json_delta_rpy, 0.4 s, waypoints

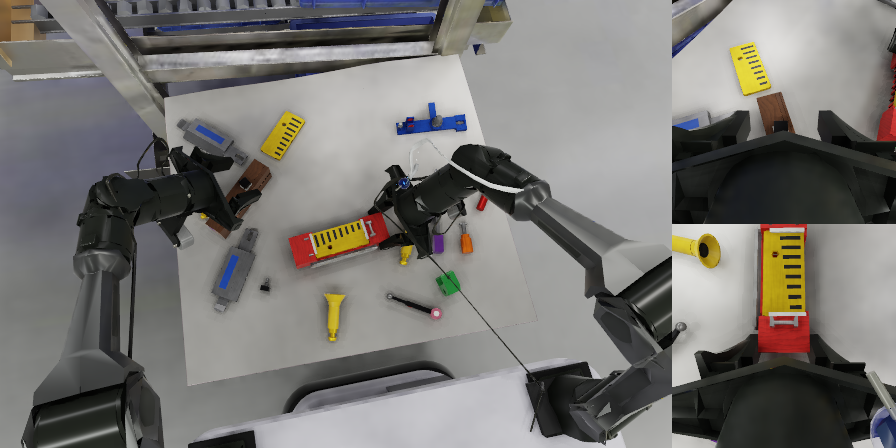R 341 -38 22, -6 55 -84, 99 11 0, 50. L 450 187 84, 35 -62 -70, -87 -49 0, 63. Camera 161 84 750, 27 -6 -96, -19 -98 1

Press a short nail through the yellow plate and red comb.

{"right": {"grip": 0.09}, "left": {"position": {"x": 3.5, "y": 2.5, "z": -0.8}, "rotation": {"roll": -1.2, "pitch": 0.3, "yaw": 1.1}}}
